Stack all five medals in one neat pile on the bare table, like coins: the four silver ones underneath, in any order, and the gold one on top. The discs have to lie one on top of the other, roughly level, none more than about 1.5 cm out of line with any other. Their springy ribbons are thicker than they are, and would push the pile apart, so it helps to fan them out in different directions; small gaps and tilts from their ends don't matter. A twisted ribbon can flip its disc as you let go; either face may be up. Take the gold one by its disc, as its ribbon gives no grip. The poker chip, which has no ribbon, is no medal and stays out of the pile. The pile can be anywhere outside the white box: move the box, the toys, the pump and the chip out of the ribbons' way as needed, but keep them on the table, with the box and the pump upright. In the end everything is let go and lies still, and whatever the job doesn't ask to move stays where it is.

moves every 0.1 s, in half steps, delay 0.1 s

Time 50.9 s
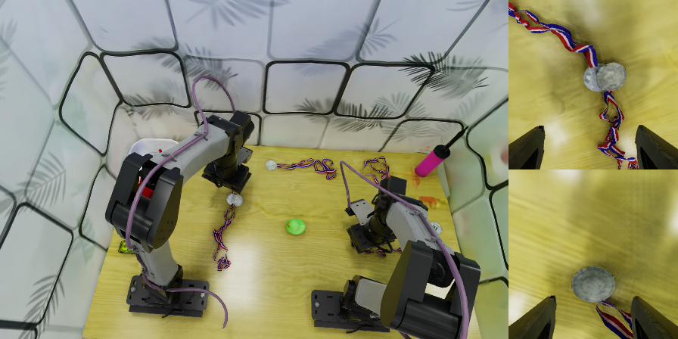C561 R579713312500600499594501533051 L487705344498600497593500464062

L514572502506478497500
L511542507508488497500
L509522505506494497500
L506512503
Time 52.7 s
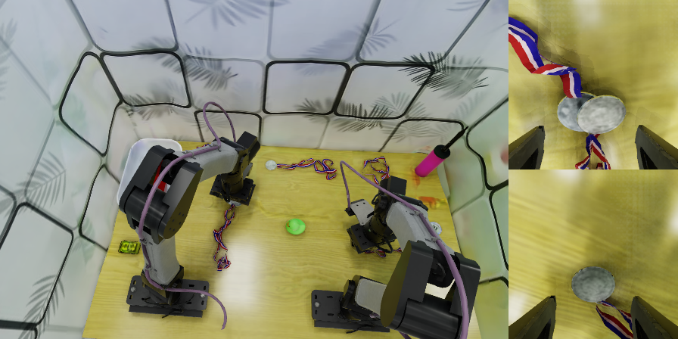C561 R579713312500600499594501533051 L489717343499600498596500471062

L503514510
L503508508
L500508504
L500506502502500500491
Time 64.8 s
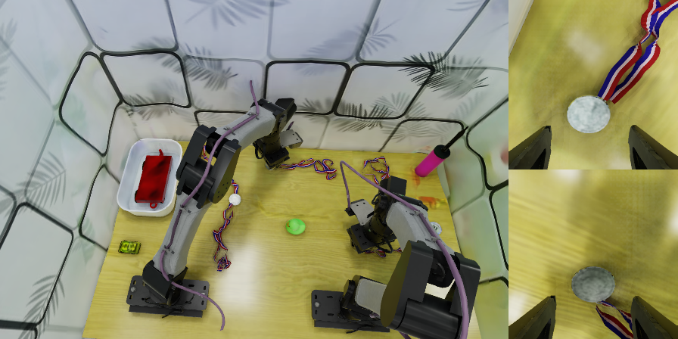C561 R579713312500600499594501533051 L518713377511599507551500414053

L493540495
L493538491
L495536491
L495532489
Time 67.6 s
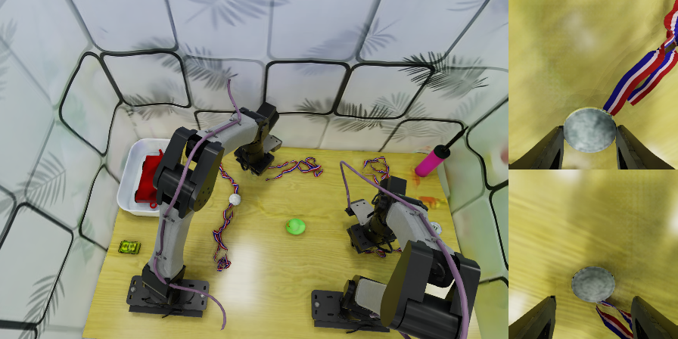C561 R579713312500600499594501533051 L502710365507600505585497447035

L436450449512404503500
L439454425514424502500
L453468413516452502500
L473482421518472500500
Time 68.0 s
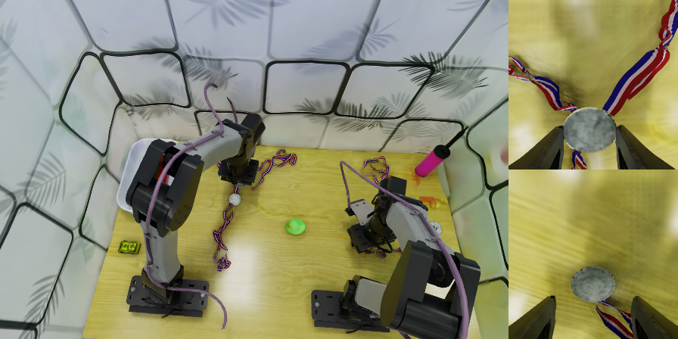C561 R579713312500600499594501533051 L490708349501600503599499485035

L495502458520486500500
L503514490520492500500
L507502521520494500500
L508488533520496500500
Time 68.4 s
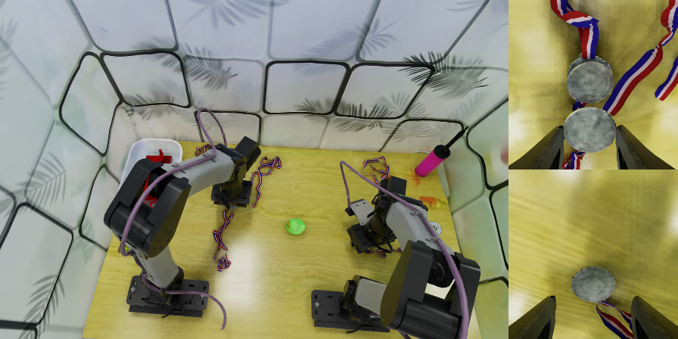C561 R579713312500600499594501533051 L489712338501600504600500491035

L508478535520498500500
L506478532516500500500
L503480528514500500500
L503480524514500502500
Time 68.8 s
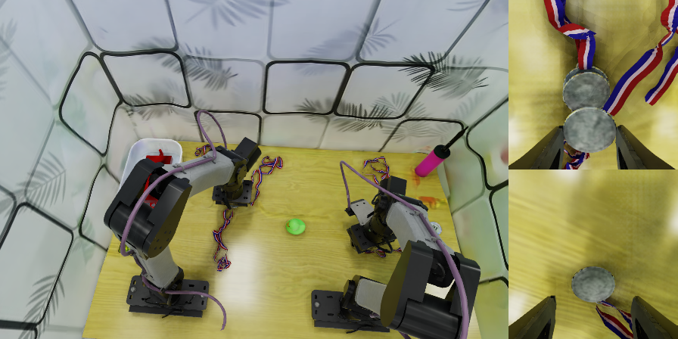C561 R579713312500600499594501533051 L490712340502600507600499492035

L503480524512500501500
L504480520510500501500
L506482515508500499500
L505486511506500499500
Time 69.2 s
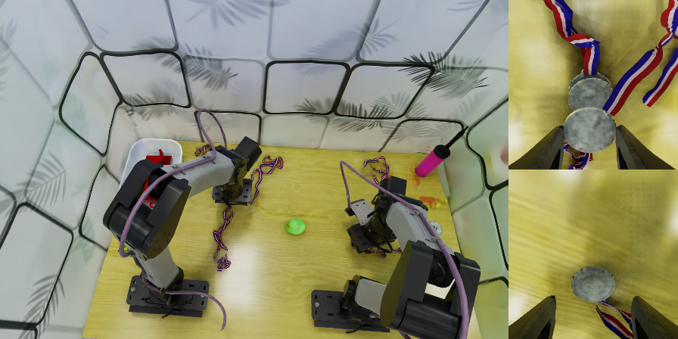C561 R579713312500600499594501533051 L489711342500599511600501492035

L502494504
hold
hold
hold
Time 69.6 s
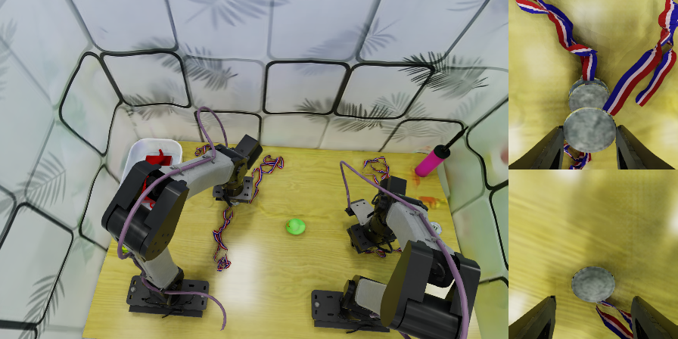C561 R579713312500600499594501533051 L490710343500599512600501492035

L497518506500514498500
L494536515500528498500
L493544513498526498500
L492550503494520501500
L493548491492512501500
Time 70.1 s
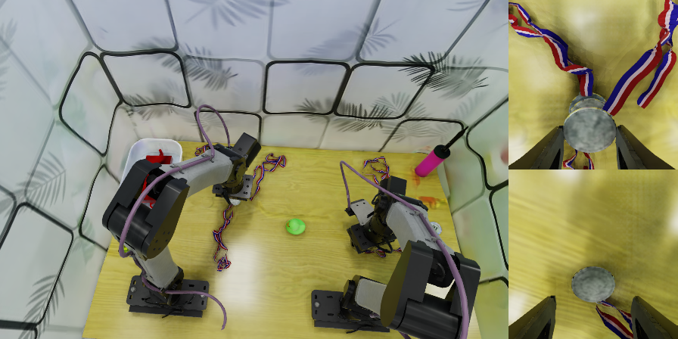C561 R579713312500600499594501533051 L490712346502599515599501483035

L494540487492508501500
L492534487492506501500
L492530487492504501500
L492530485490504501500
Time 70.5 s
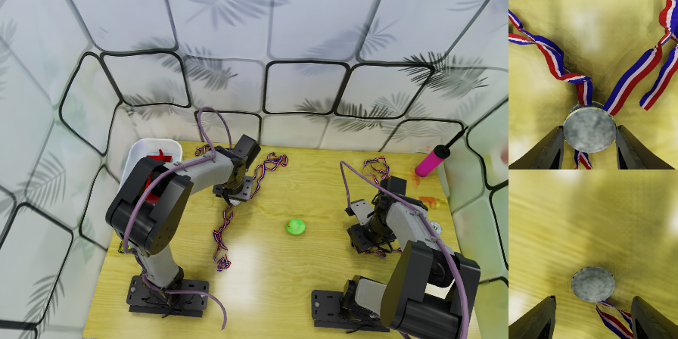C561 R579713312500600499594501533051 L490713347503599516598501481035

L492530483490504501500
L490530481490504501500
L492524483490502501500
L495512491494502501500
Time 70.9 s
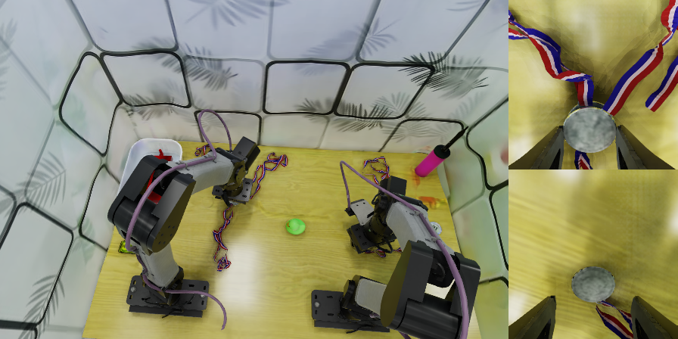C561 R579713312500600499594501533051 L489716345502599513598501480035

L500504498
hold
hold
hold
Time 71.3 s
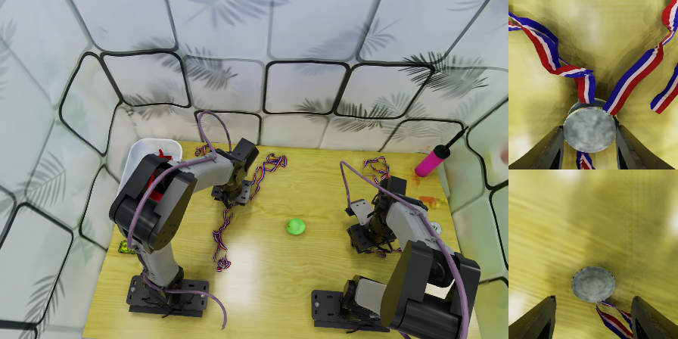C561 R579713312500600499594501533051 L489717345502599512598500479035

L500500500500500500514
hold
L500498500500500500505
hold
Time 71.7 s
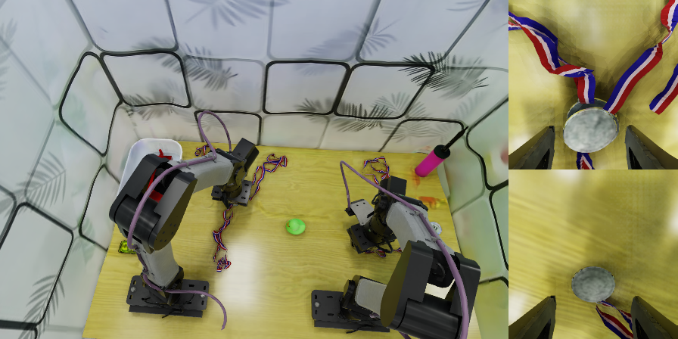C561 R579713312500600499594501533051 L489717345502599512598500479047

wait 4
L500494500
L500492502
L500484502
L502476504
L502460504
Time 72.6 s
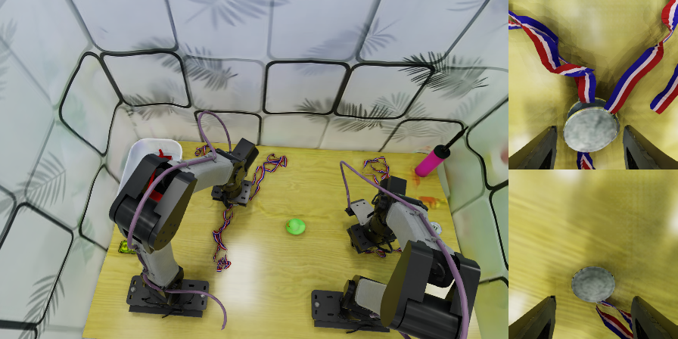C561 R579713312500600499594501533051 L489717344502599511598501479045

L505446507
L483420508504500498504
L462400506
R500514496500512498500 L416398506504500500505
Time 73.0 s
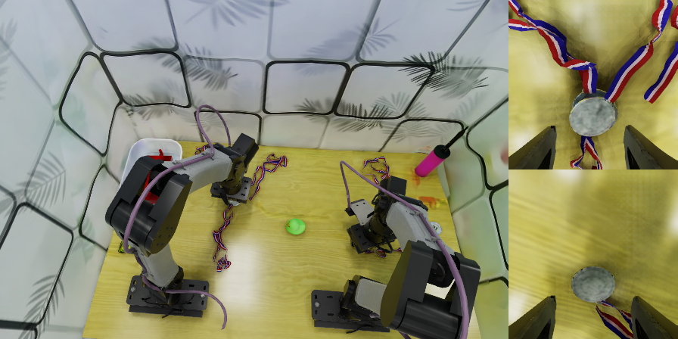C561 R579713312500600499594501533051 L487709346502599511598500480048

R501526492498526498500 L383404502
R501530494498524500500 L360422494
R504524498500518500500 L356430493496508502500
R504516504502510500500 L360434494498514500500
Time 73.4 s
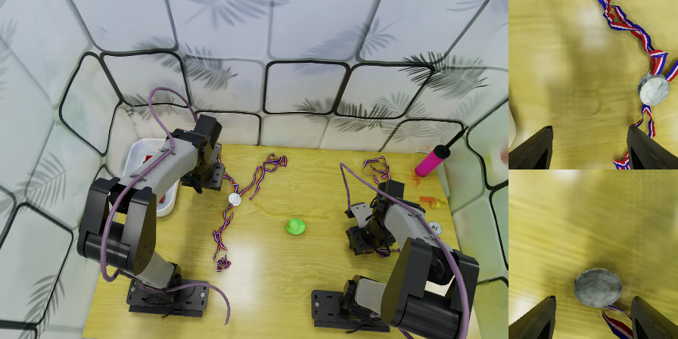C561 R579716310499600498597501525051 L464697347501599512599501486051

R502512504502506498500 L365432498500516498500
R502512502 L377432496502518498500
R502512500 L389432497502518498500
R502512500 L421444497502520498500
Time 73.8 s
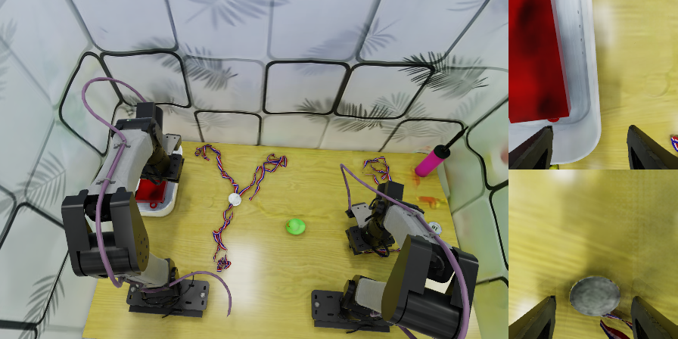C561 R579718311500600500597500524051 L438686348501599513599501487051

R502510500 L445456496500518498500
R500508498 L479478494498516498500
R500506496 L499488494498512496500
R500506496 L508492497500508496500
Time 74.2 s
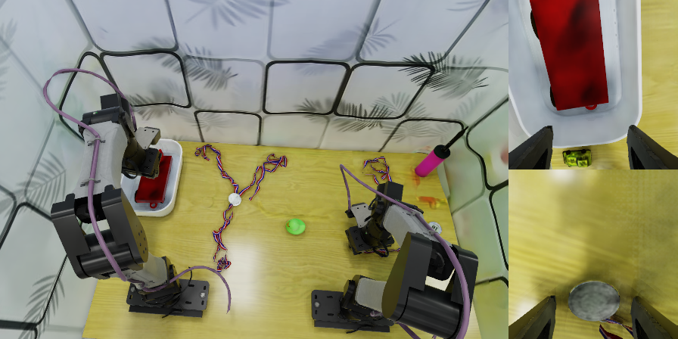C561 R579718311500600500597500523051 L432683348501599512598501482051

R502506498 L506492501
R502504498 L504492504
R502504498 L502492504
R500502496 L502492504
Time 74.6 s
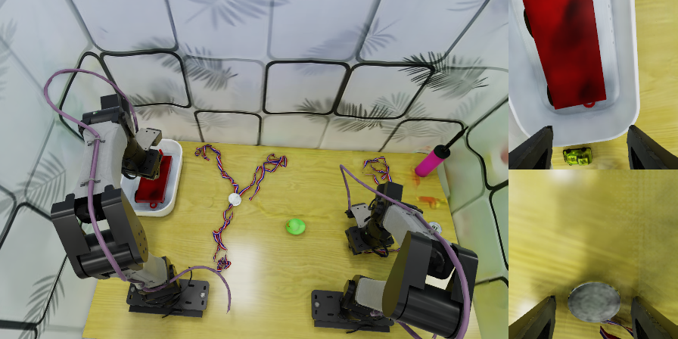C561 R579718311500600500597500523051 L433683347503599512598500480051

L500494504
L500496502
hold
hold
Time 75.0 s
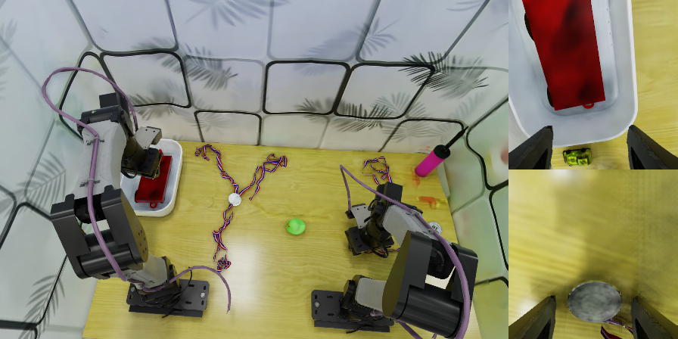C561 R579719311500600499598500522051 L433682348503599512598499480051

hold
R500502500500500500488
R500502500500500500488
R500502500500500500484
R500502500500500500490
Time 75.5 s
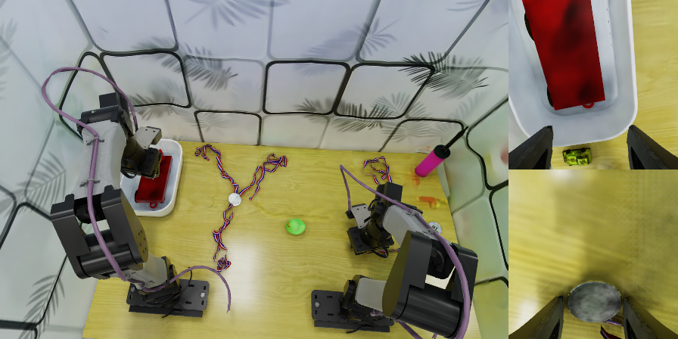C561 R579719311500600499598500522036 L433682348503599512598499480051

R500500500500500500494
R500500500500500500494
R490484497500502500494
R481468494500502500505
R440448483500508502500
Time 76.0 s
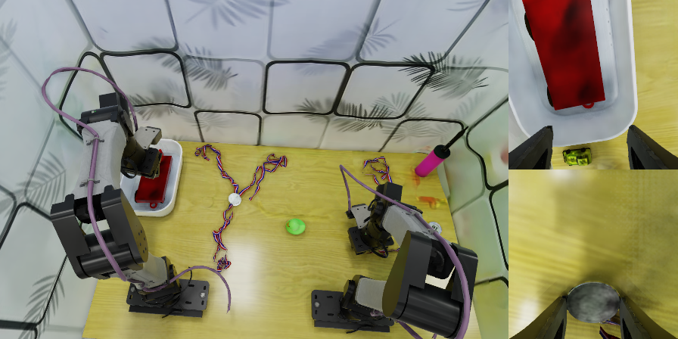C561 R577717310500600499598500522035 L433682348503599513598499480051

R406432475500514502500
R373434467498524502500
R362442460494536503500
R356454459492550503500
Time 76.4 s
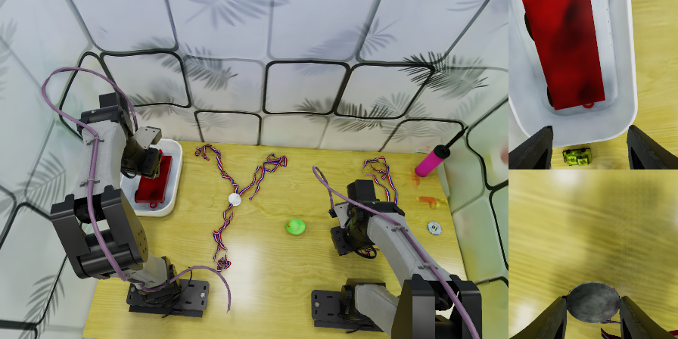C561 R560709308500600502597499525035 L433682348503599513598499480051

R357460466494560501500
R355464481496566500500
R352468493498568500500
R350472512500568502500
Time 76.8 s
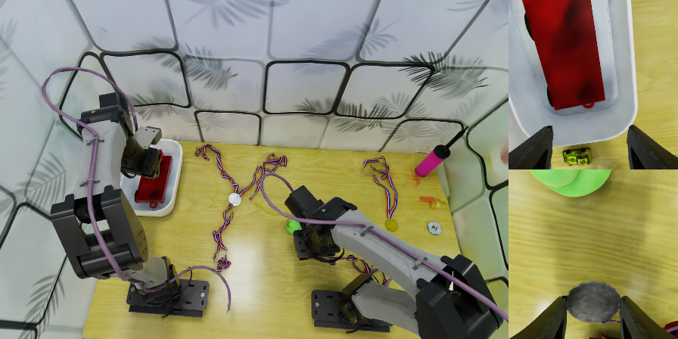C561 R532705303502600498600498505035 L433682348503599513598499480051

R348474524502566504500
R351478548503562506500
R352480564505556505500
R370482590503550506500
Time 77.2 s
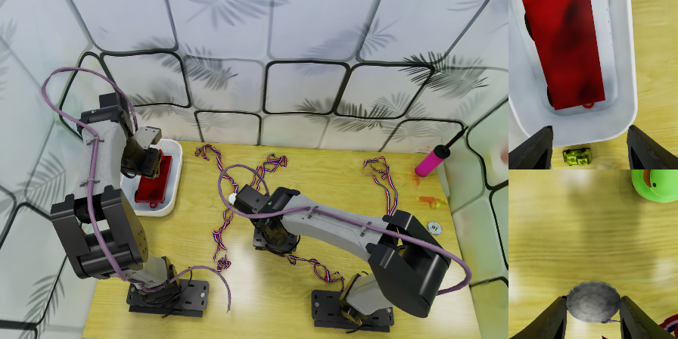C561 R508703311501600499598499478035 L433682348503599513598499480051

R385484604502544504500
R418490620500538500500
R443496632498532498500
R475508626496524496500
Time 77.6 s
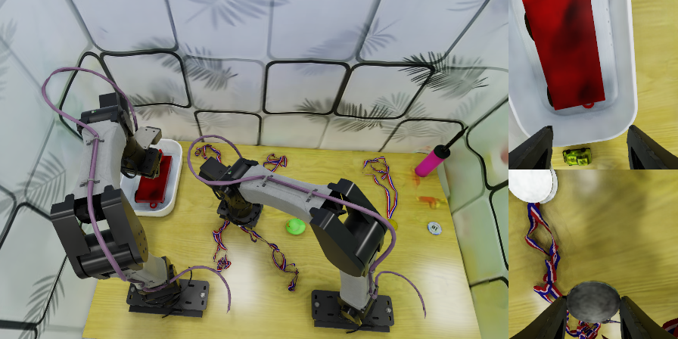C561 R493703329498600501592502461035 L433682348503599513598499480051

R491518616496514496500
R503526574495504495500
R503532544496498496500
R504518514496494496500
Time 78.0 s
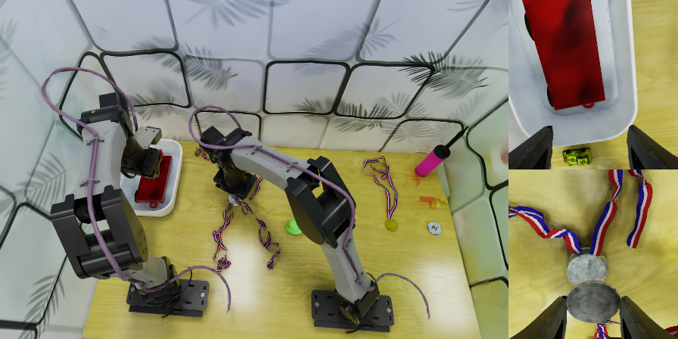C561 R492708346500600500588500452035 L433682348503599513598499480051

R498506504498492498500
R495494505500494500500
R495492505
R495492505
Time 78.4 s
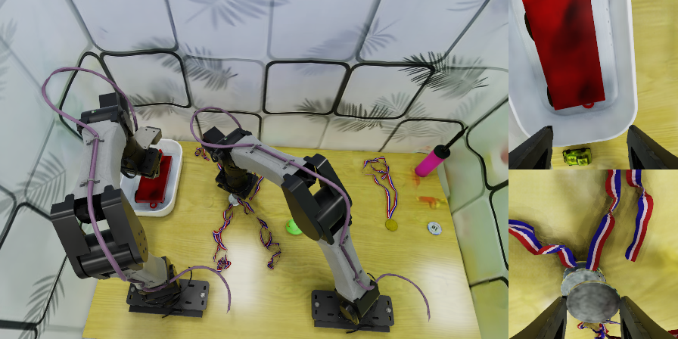C561 R492710346500600499588499453035 L433682348503599513598499480051

R496494502
R498496500
hold
hold
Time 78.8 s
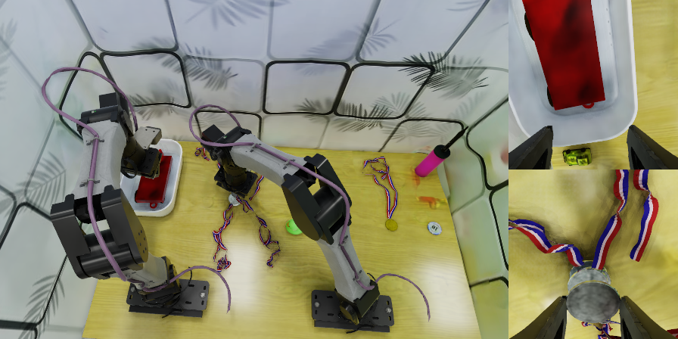C561 R492709347500600499589499455035 L433682348503599513598499480051

hold
hold
hold
hold
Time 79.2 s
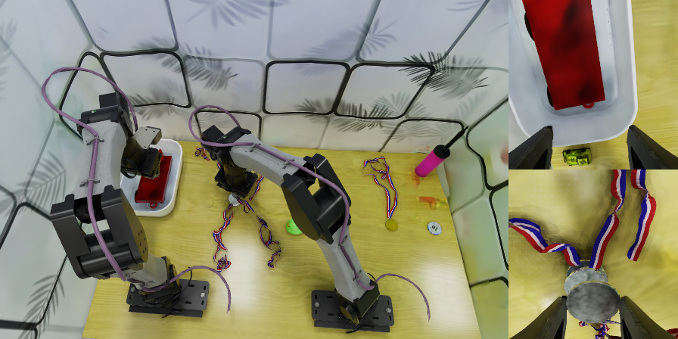C561 R492709346501600498589499455035 L433682348503599513598499480051

R487516495500492502500
R475532489500486502500
R475538491500488502500
R481538492502492502500
R490528499
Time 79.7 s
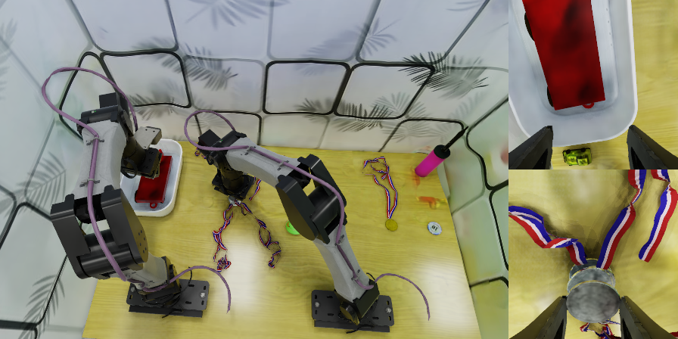C561 R489713345501600498592498460035 L433682348503599513598499480051

R496520502
R498514502
R500514500
R502512498
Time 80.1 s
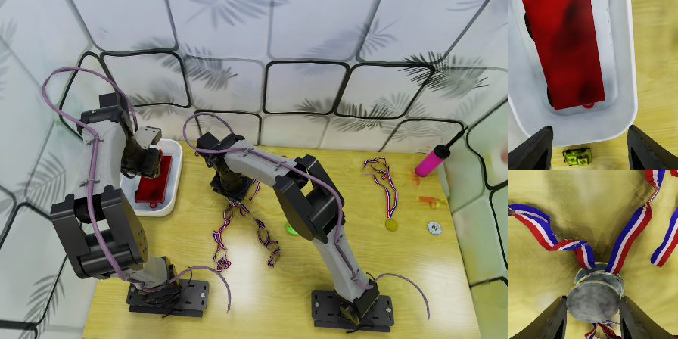C561 R488714345500600499592500460035 L433682348503599513598499480051

R502512498
R504512496
R502510498
R500506500
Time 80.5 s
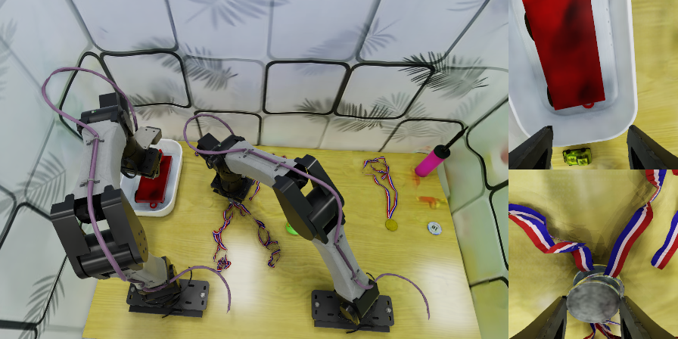C561 R489715345500600499592499460035 L433682348503599513598499480051

R498500500
hold
hold
hold
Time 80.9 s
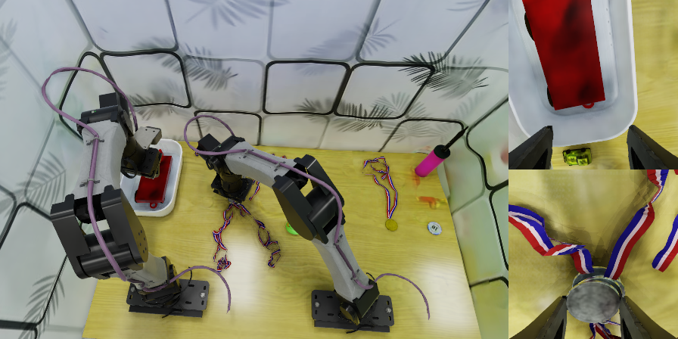C561 R489715345500600499592500460035 L433682348503599513598499480051

hold
R502500500500500500514
R502498500
R500498500500500500505
hold
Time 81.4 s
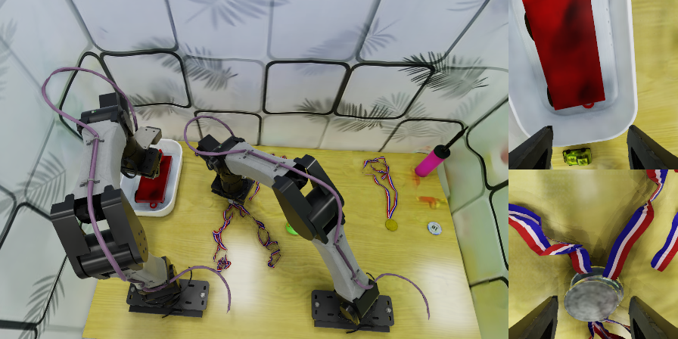C561 R489716345500600499592499460047 L433682348503599513598499480051

R500496502
R500496502
R500496502
R500496502
R500496502
R500496502
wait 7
R498494500
R498490500
R498482500
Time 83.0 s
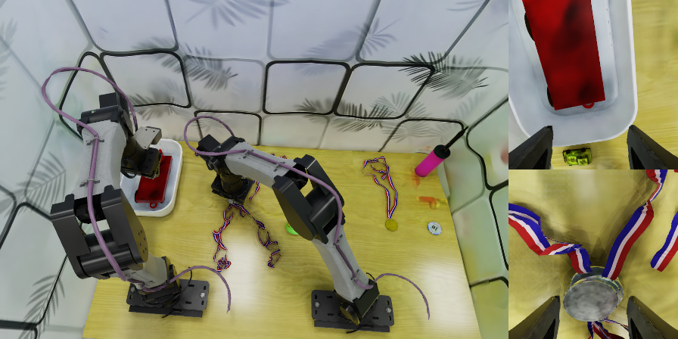C561 R489715345500600499592499461045 L433682348503599513598499480051

R498476502
R498464502
R500454500
R528436497
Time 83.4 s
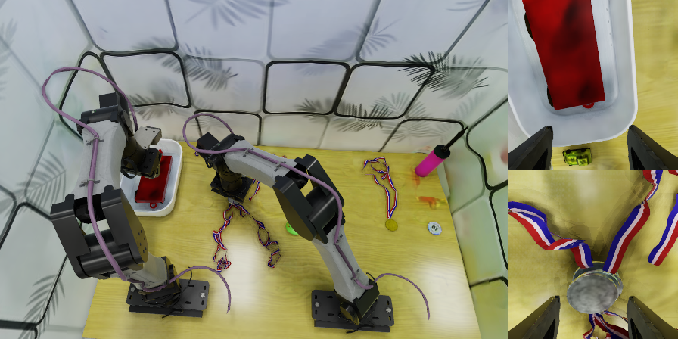C561 R489713345501600498592499461045 L433682348503599513598499480051

R555420491500504502500
R599420482500524502504
R638434478500546500500
R660458473498568498500
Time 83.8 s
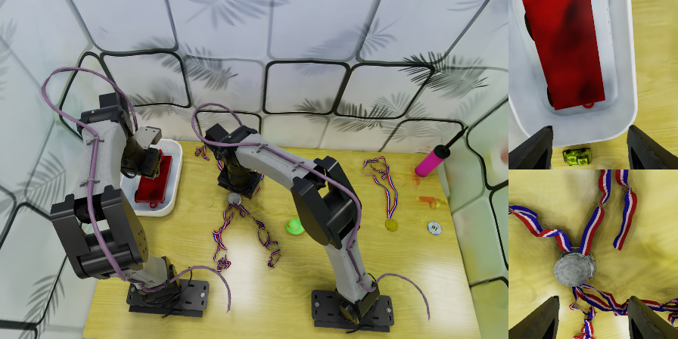C561 R501701343499600500589500453048 L433682348503599513598499480051

R658472473498580500500
R652482476500590500500
R649486478502598502500
R647490483504604502500
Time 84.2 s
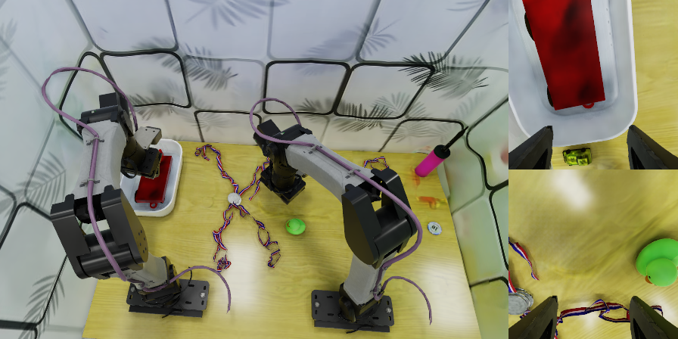C561 R528697339501600497561498421048 L433682348503599513598499480051

R647494483504608502500
R647498483504610502500
R647502481502612502500
R647506479502610502505
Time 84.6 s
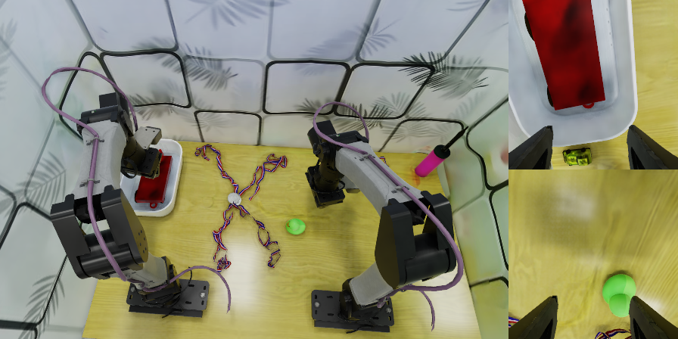C561 R555695336500600499508499400048 L433682348503599513598499480051

R647510479502608500505
R646516477502602500500
R644518477502596500500
R644528477502588500500
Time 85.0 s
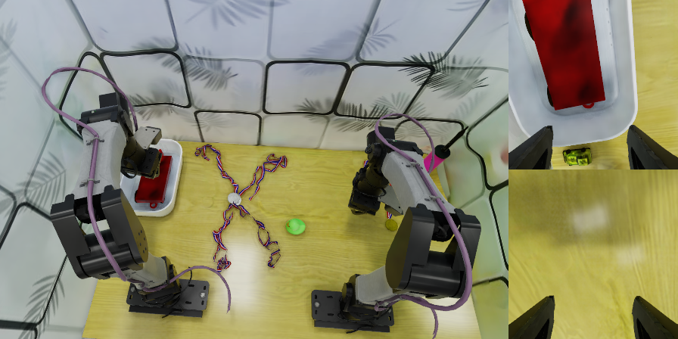C561 R581696332499600499453499412053 L433682348503599513598499480051

R642538477502582500500
R618566480500562500500
R597584485500546500500
R553584492502526500500
